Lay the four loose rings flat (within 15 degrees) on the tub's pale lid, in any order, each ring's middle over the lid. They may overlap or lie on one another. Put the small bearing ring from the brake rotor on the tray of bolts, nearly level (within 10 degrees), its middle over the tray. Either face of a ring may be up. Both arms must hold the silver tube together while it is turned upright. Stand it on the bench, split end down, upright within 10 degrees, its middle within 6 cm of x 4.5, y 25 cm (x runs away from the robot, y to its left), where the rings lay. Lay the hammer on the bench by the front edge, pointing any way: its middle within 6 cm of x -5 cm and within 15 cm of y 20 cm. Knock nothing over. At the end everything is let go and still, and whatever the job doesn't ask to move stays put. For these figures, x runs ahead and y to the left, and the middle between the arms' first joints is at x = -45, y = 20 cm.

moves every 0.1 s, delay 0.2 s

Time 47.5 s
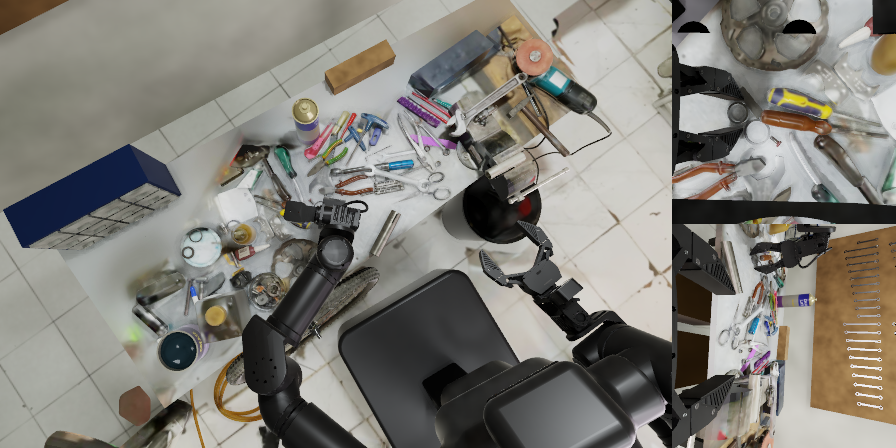C584 R602738272440527575578498563108e685683159 L503775279498600502516498599043e480690196

L500500499500500500495
L500500499500500500495
L500500500500500500495
L500500500500500500493
L500500500500500500493
L500500499500500500493
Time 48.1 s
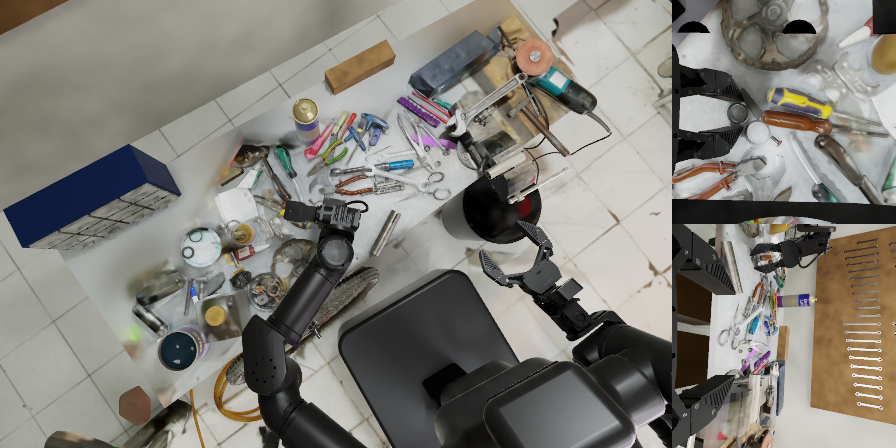C584 R602738272440527575578498563108e685683159 L503775279498600502516498599038e480690196

L500501499500500500493
L500501499500500500493
L500495499500500500495
L499489499500499500495
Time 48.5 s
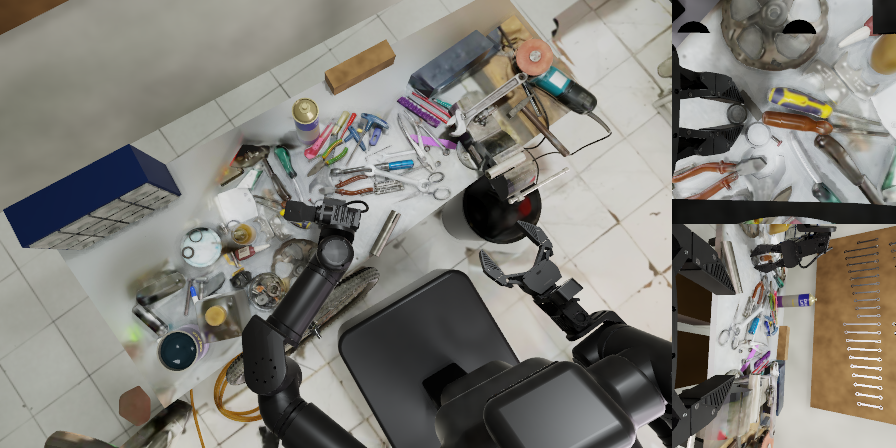C584 R602738272440527575578498563108e685683159 L503775279498600503517498599033e480689196

L499476501500499500506
L499467502
L500476503
L500491502
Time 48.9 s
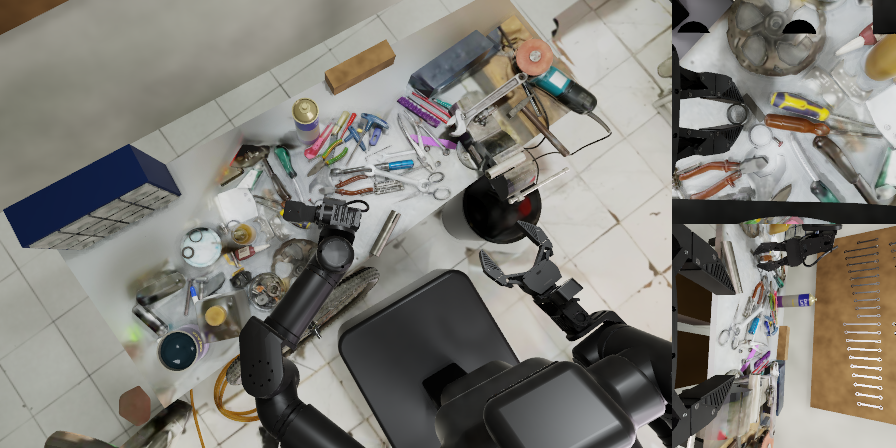C584 R602738272440527575578498563108e685683159 L503768278498600502516499599033e479687195

hold
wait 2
L488485492503496500500
L477470484506492500500
L470460481508491501500
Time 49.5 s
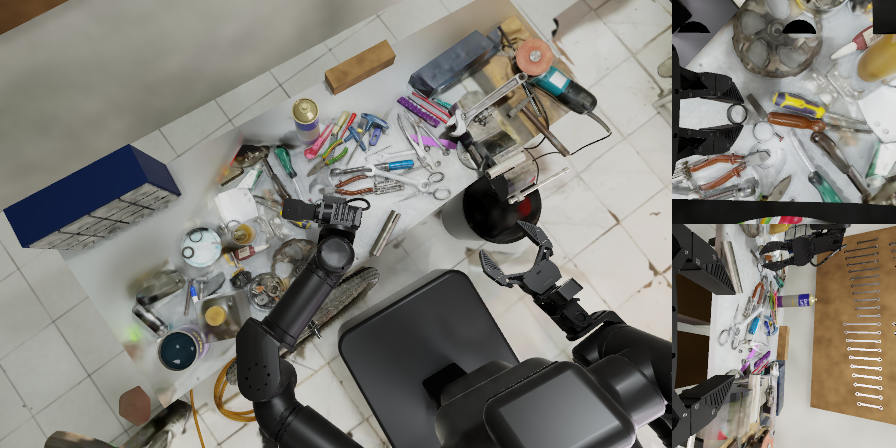C584 R602738272440527575578498563108e685683159 L502764277498600503514497599033e476685192

L472457479509491501500
L471457479509490501500
L471457479509490501500
L467458480509490501500
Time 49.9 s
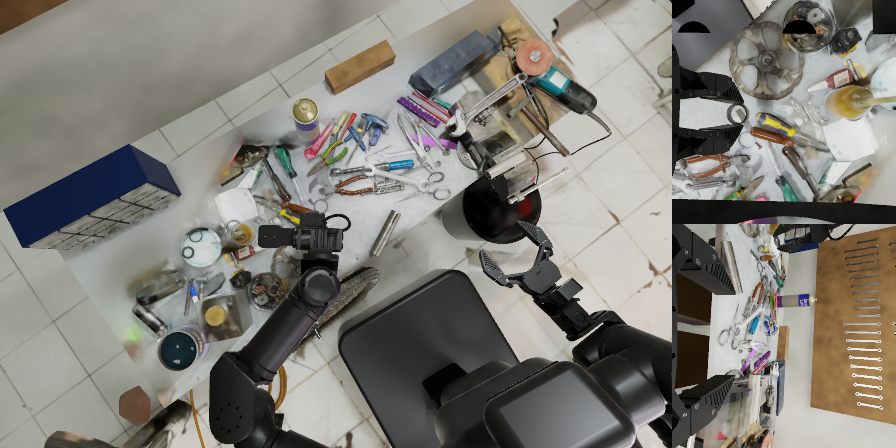C584 R602738272440527575578498563108e685683159 L489747268495599514499486599033e467680178

L464460482509489501500
L465467487508490500500
L468473491507491500500
L468478494506492500500
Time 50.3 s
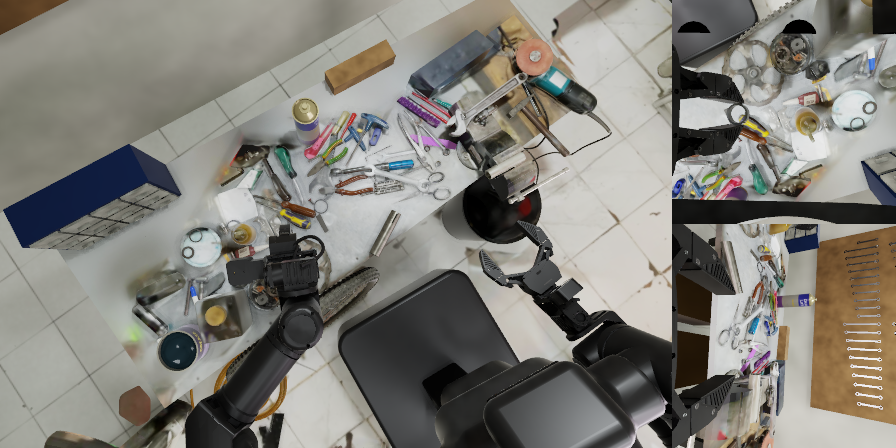C584 R602738272440527575578498563108e685683159 L473731259491596525482473595033e461674163

L469482496505492500500
L467486499504492500500
L466488501504492500500
L464491502504493500500
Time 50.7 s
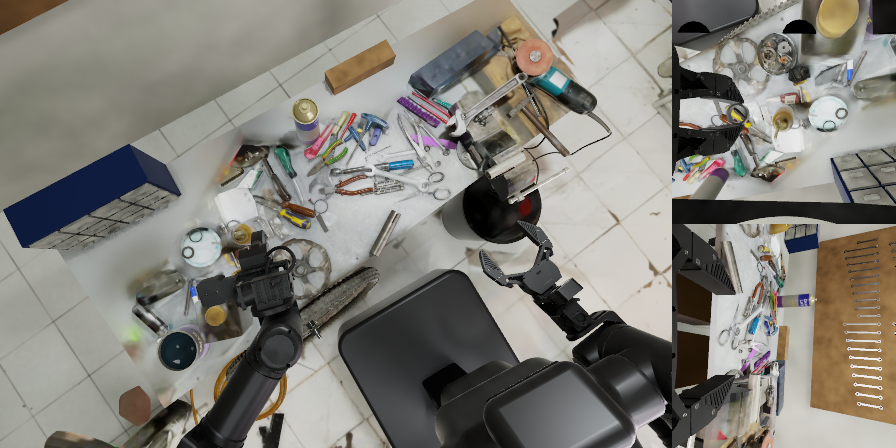C584 R602738272440527575578498563108e685683159 L462725258488595530473468591033e460672156

L464493504504493499500
L463497505503492499500
L464501505502492499500
L466507505500493499500
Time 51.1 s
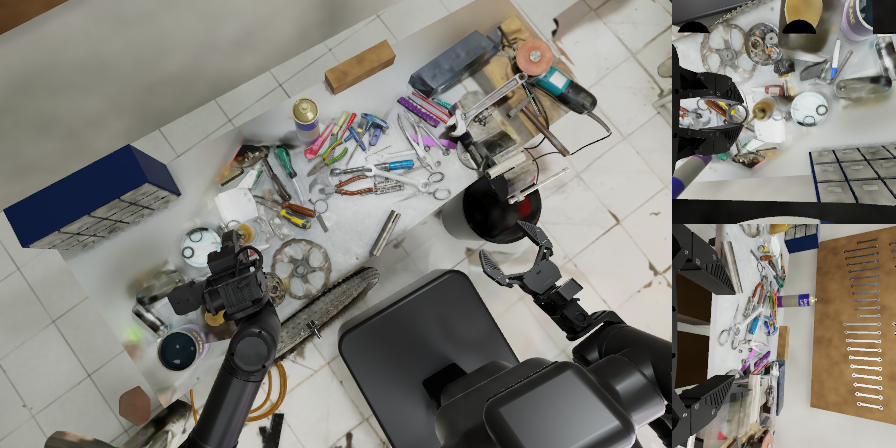C584 R602738272440527575578498563108e685683159 L447723259486593533463464586033e460671154

L467511505499494498500e502511510
L470518505497495498500e503514513
L474524504496495497500
L480528504495497497500
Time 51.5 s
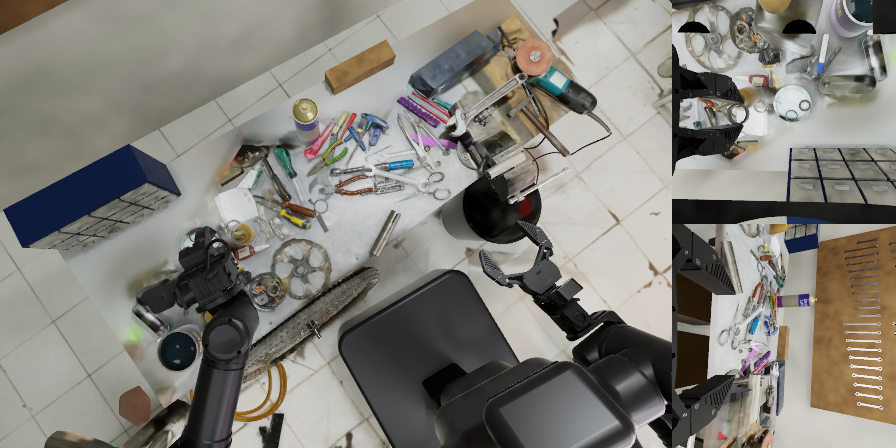C584 R602738272440527575578498563108e685683159 L434727260485594531455466583033e461673158

L482531502494498498500
L487535502492499497500
L490536502492499497500
L491535501492499498500e510515524
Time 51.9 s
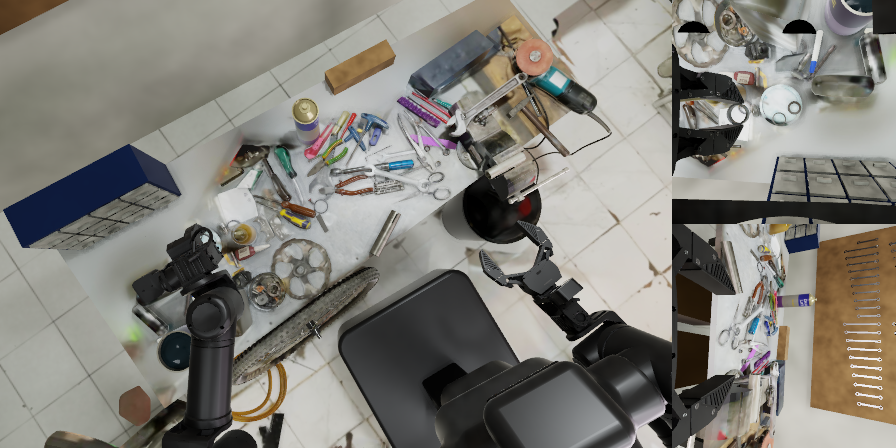C584 R602738272440527575578498563108e685683159 L427739262488597522451475584033e462677165

L490535500492500498500e511515525
L494534501494500497500
L493527500495499498500
L495523500496499499500
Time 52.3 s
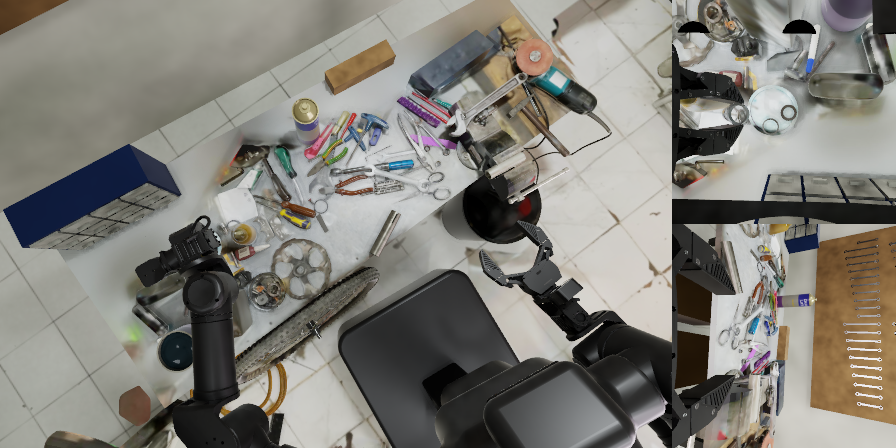C584 R602738272440527575578498563108e685683159 L424752263492599512451485586033e466682174

L497513500
L498510499
L499512500
L500513500
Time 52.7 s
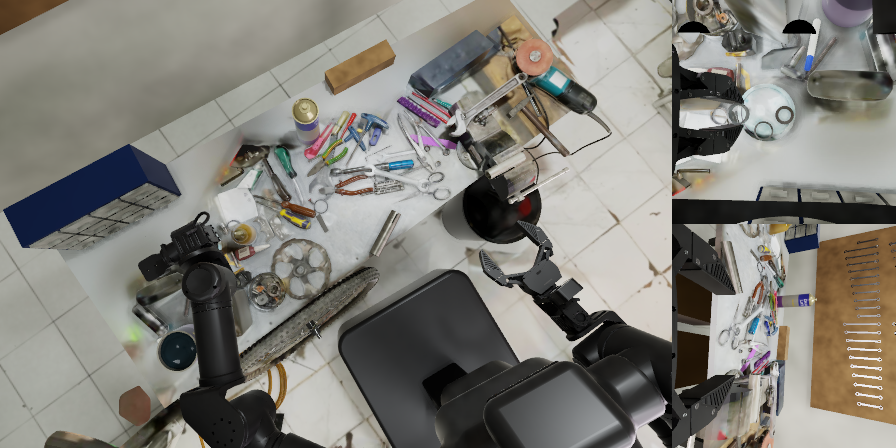C584 R602738272440527575578498563108e685683159 L423759263493599509450489586033e468684179

L500510500
L500509500
L501509500
L501509500
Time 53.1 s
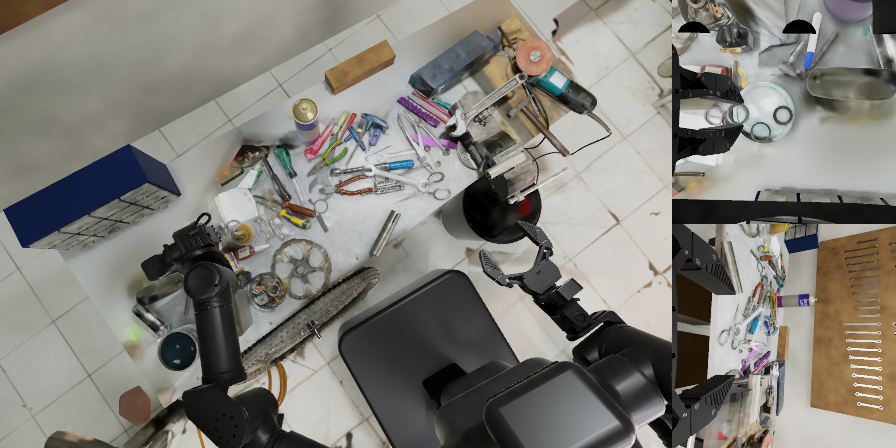C584 R602738272440527575578498563108e685683159 L422762263493599509450489586033e469685180

L500509500
L500506500
L501503500
hold
